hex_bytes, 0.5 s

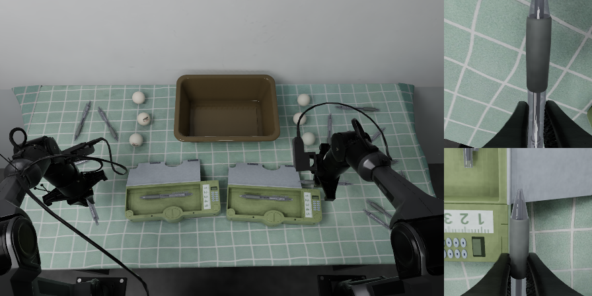R 265 789 274, 0 100 -3, 5 3 100, 10. L -331 788 222, 7 99 -15, 88 1 47, 10. Camera 871, 1 91 43, 100 -1 0

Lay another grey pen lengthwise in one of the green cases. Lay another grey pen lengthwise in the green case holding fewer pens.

B106E280B800800800FC967FA3B83E75D7F8369F9D
